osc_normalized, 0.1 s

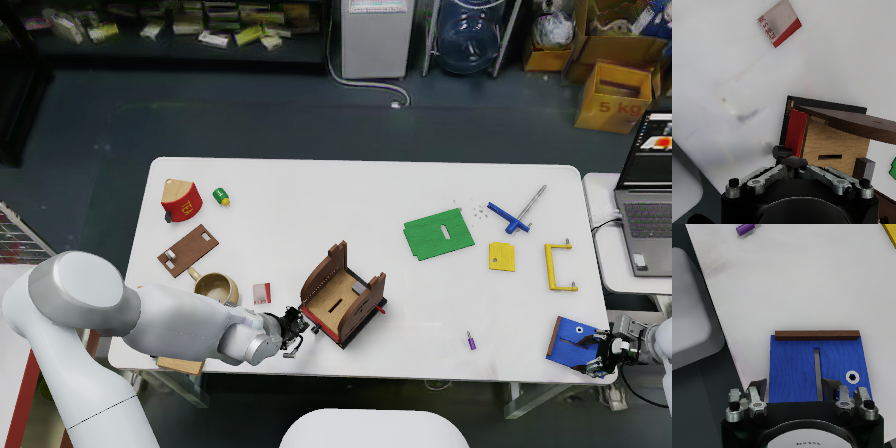R 398 -536 24, 14 32 -94, 92 -38 1, 62. L 438 87 86, 35 -36 -86, 76 -42 49, 0. Camera 48 -13 1338, 46 3 -89, 3 -100 -2

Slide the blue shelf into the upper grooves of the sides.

[0.000, 0.000, 0.000, 0.000, 0.000, 0.000, -0.40, 0.000, 0.000, 0.000, 0.000, 0.000, 0.000, 1.00]
